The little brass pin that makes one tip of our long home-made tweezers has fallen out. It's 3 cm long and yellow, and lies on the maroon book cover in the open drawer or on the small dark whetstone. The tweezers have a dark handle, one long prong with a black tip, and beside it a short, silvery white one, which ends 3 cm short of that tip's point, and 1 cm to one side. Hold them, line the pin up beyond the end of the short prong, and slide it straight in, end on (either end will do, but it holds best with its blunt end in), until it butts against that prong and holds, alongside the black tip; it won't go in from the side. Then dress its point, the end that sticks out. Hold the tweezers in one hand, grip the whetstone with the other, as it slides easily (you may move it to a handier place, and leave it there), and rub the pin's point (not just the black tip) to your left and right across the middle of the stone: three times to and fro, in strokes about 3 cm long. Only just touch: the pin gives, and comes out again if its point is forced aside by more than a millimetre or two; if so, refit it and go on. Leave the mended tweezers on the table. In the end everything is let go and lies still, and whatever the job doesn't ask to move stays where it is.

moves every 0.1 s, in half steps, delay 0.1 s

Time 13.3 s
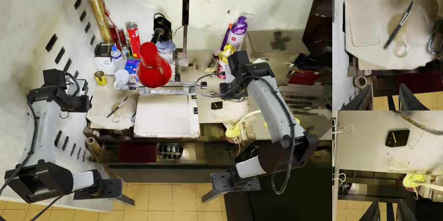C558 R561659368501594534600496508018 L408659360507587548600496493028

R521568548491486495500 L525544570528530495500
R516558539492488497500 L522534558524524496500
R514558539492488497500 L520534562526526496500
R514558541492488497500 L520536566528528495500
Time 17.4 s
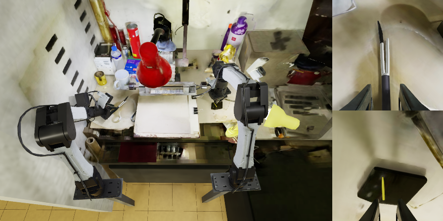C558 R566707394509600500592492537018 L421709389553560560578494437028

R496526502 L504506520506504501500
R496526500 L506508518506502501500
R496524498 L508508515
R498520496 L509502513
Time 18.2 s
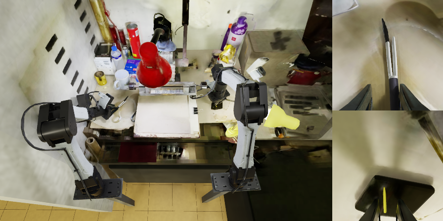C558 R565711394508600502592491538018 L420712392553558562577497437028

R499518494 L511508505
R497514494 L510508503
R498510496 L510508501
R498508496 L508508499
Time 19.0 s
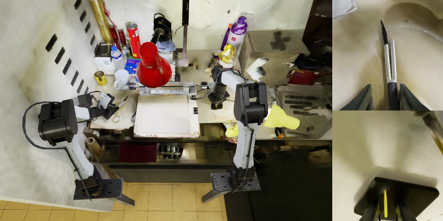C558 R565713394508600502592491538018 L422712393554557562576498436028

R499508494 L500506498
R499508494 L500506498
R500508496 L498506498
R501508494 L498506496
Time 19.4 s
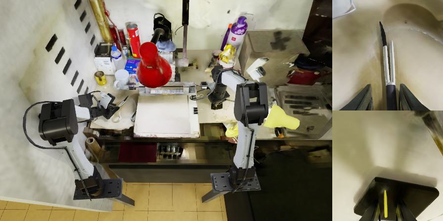C558 R565713394508600503592491538018 L422712393554557562577497436028

R501508494 L498506496
R499508494 L498506496
R501508494 L498506496
R501508494 L498506496
R501508494498500500482 L498506496496500500472
R501508494498498500482 L498506496496500500472
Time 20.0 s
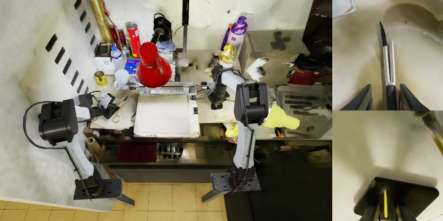C558 R565713394508600503592492538012 L422713393554558562577497436020

R506508495498500498495 L500506496498500500489
R506506495 L501506494498500500492
R508506495 L501504494498502498492
R508506495 L500504496498500500492
R506506495 L502504496
R506506495 L504504496
R506506495 L502504496
R506506495 L500504496
R506494497 L500492496
R508482497 L500480496
R507458489 L502454498
R506432481 L500428498
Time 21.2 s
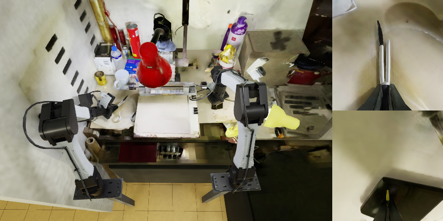C558 R564713393507600503592492538001 L422713393553559561577496436009

R506434481 L500428502
R507436491 L499434512510502501492
R504442504508500499500 L498438524518502500492
R505450510508500501500 L497438530522502502492
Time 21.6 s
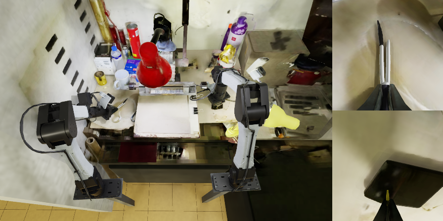C558 R565711390508600499592494539001 L422712389553564556578489438009

R503454510508500501500 L499438530522504502492
R503454512510500501500 L499438530522504502492
R501458512510500501500 L499440530522504502492
R501470510508500499500 L499450526520504500492
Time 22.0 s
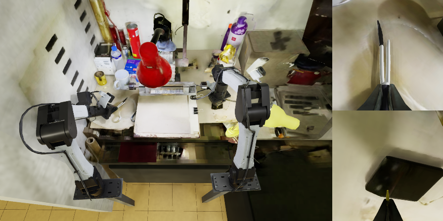C558 R565708390508600500592493539001 L422709390553563557578491438009

R500486504 L502470518514504501492
L503488510508502499492
R502508498 L504496504
R502508498
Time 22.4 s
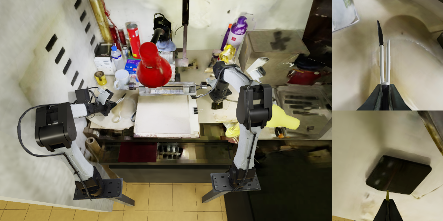C558 R565704391508600503592492539001 L422704392553560560577496436009

R500508500
R500508500
R500506500 L500504496
R500506500 L500504496
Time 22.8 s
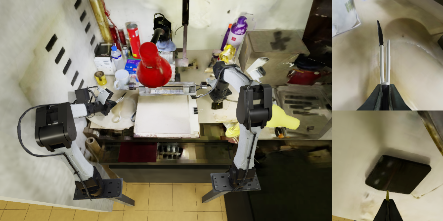C558 R565704391508600503592491539001 L422704393553558561577497436009

R500506500 L500506496
R500506500 L502506496
R500506500 L502504496
R500506500 L502506496
R500506500 L500506496
R494492482499510506500 L510480483493500493492
R489480467501520512500 L521454468491500489492
R489478465501520512500 L521452468491500487492
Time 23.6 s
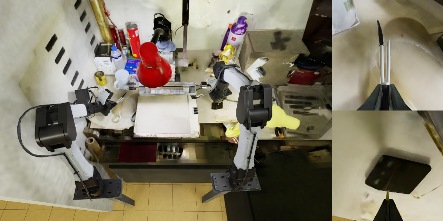C558 R565704390508600503592492538001 L422703392554559561577495436009

R482458460506524516500 L530444459488500483492
R476442462510528519500 L536450452482500480492
R473438450508532521500 L543450442478498476492
R478450462508526517500 L534464453480498482492
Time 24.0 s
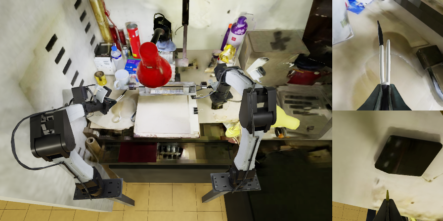C558 R564701384503600502596496528001 L426692388557556560577490437009

R474454458506528518500 L537466450480498480492
R473458452504530520500 L543470446478498478492
R468452443502534522500 L552464437475498474492
R474456458504526518500 L540468452482498480492
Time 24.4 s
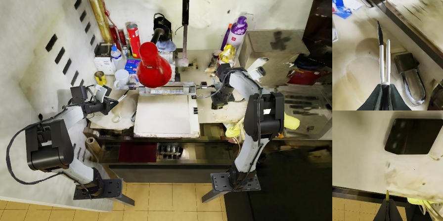C558 R562695378497600505599502514001 L431685381562554558576479438009

R468454459506526520500 L542470452480498480492
R463458453504528520500 L549478447478498480492
R456456444502530522500 L560480436474498478492
R464460459504524520500 L548484451480500482492
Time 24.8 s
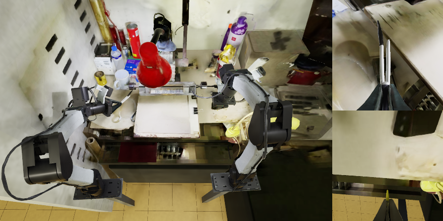C558 R558690372491599508600509501001 L439678374566551555574469440009

R462460459504526520500 L548486457478498484492
R460462456502528520500 L554492457476498484492
R453456448502532522500 L565494446474498482492
R462462461504524520500 L546496459479496488492
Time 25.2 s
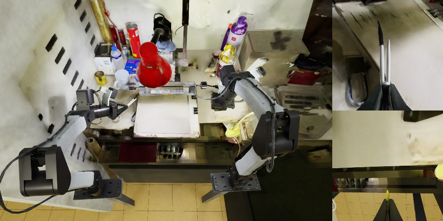C558 R554684367486598512598516489001 L448674366572549550569458441009

R460460462504526520500 L543500468479494490492
R458462462502528522500 L549504471479494490492
R447458455502532524500 L563506464477496488492
R458464464502526520500 L546502475483496492492
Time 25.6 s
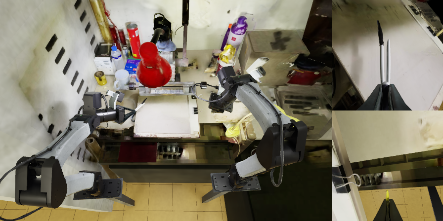C558 R548679362480597516595523478001 L458673359577548543564448444009

R457462468502526520500 L545496486485492491492
R453464468500530520500 L551498487483492492492
R444460465502532524500 L568502477481496490492
R457464470502526520500 L549500487487494491492
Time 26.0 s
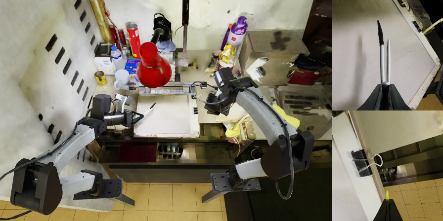C558 R541674357475595520590530467001 L468673353580548536560439447009

R457464476504528522500 L548500493487492491492
R452464483504530522500 L556498495485492491492
R440460482504532524500 L573498489483496490492
R457466490506526520500 L554502497487494491492
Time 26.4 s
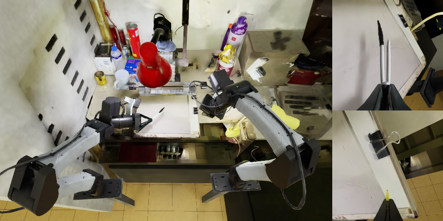C558 R534669352470593523583537458001 L478673347584546530555432451009

R462468498506530522500 L553504503485492491492
R466472503508532521500 L557502505485492489492
R460472502510530521500 L564506502485494489492
R464476501510528519500 L560504502487494491492
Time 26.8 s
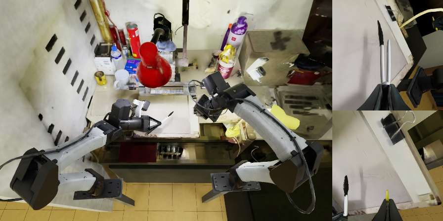C558 R527666350466590526574543448001 L488674344586545524550425457009

R478480506509522515500 L536496515493490493492
R487486509509520513500 L532490517497490492492
R491490509509518511500 L530488517499490492492
R489490507509514511500 L532492515497492494492
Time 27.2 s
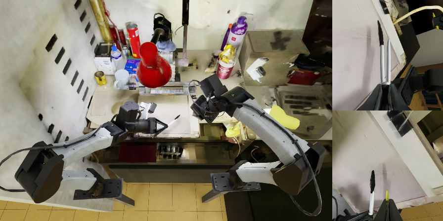C558 R524665350464588530566547442001 L495675341588543521548421462009

R489488507509512511500 L532494515498494496492
R489488509509510511500 L526494518500492496492
R491488509509510509500 L526490520502492496492
R491488507511510509500 L526484520503492494492
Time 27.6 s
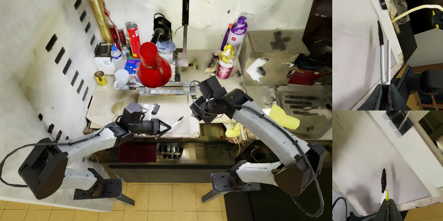C558 R523666350463587532562549438001 L498676340588543519547419465009

R491488507511508509500 L526484520503494494492
R492488505509508509500 L522484522504494496492
R495486507509506507500 L518486522504494496492
R495486507509504507500 L514484525506492497492
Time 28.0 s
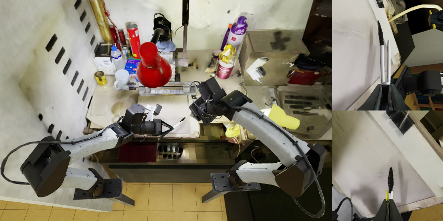C558 R522666350463587534559550436001 L500676339589542518545417467009

R494486505509502505500 L512484523506492497492
R494486505509502505500 L510486523506494497492
R496488504509500505500 L510486523508494497492
R498492504506500503500 L510486523508494497492
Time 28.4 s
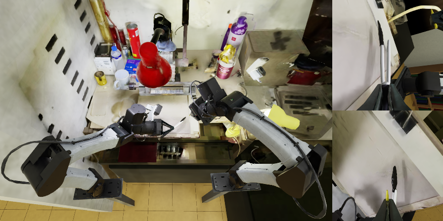C558 R522665350462585536557552437001 L501676340589541518545417467009

L508488519506494499492
L503492514
L503496506
hold
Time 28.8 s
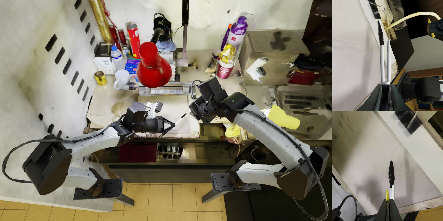C558 R522664351461584538556555438001 L502674342589540522545418466009

L500504500
hold
hold
hold
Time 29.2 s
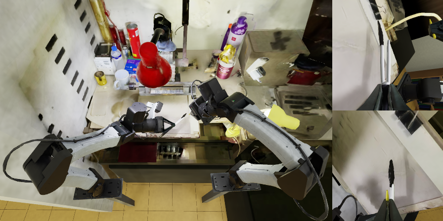C558 R521664351461584538556555438001 L502674343589540522546418466009

hold
R508520517498502500500
R515536533
R513536533
R501538530
R488532523500494504500
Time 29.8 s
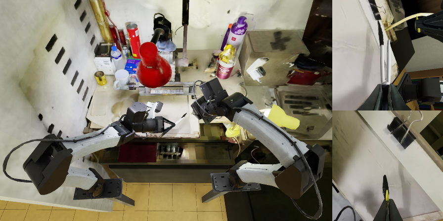C558 R525669355463585539555553435001 L502674343589540522546418466009

R486532519500494504500
R488530519
R488522517500496504500
R487518513
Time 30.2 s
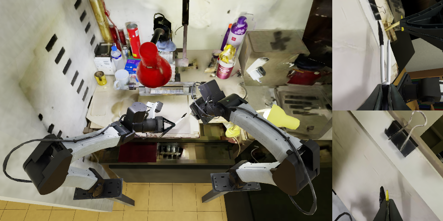C558 R523674357462585538555553436001 L502674343589540522546418466009

R485516508
R484518506498498502500
R482520504
R484518502
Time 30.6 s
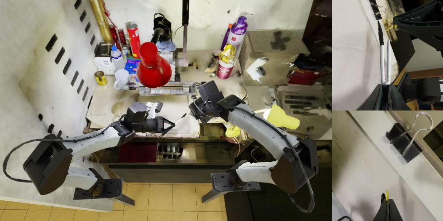C558 R523676358462584539555554436001 L502674342589540522546418466009

R486514499
R490508499
R494506501
R494506501
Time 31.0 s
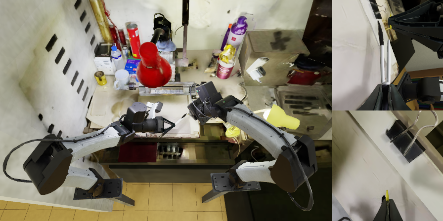C558 R522677358461584538554554436001 L502674342589540522546418466009

R494508501
R496506498
R496504498
hold
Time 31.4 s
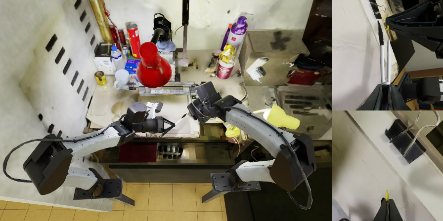C558 R521678358462584538554554436001 L502674342589540522546418466009

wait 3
R498500496
R497498492
R495498490
R495496490
R495496490
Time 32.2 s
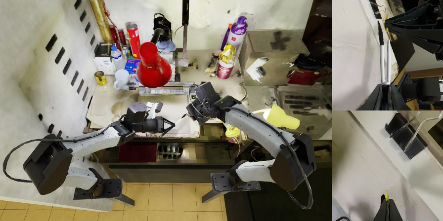C558 R520678357461584537555554436001 L502674342589540522546418466009

R497496490
R497494490
R495494490
R493492489
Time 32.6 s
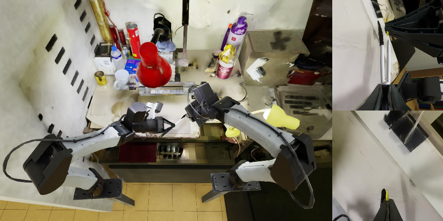C558 R519678356461584537555553436001 L502675342589541521546418467009

R493492487 L502494502
R493490487 L502494502
R493490487 L502494502
R495490488 L502494502
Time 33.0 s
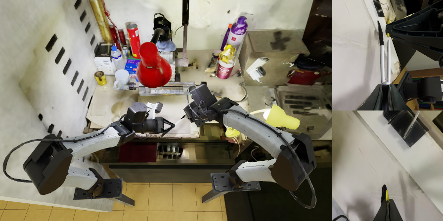C558 R518679356463585538555553435001 L502675342588542521547418467009

R495490488 L502494502
R495490488 L502494502
R495490488 L502494502
R495490488 L502494502
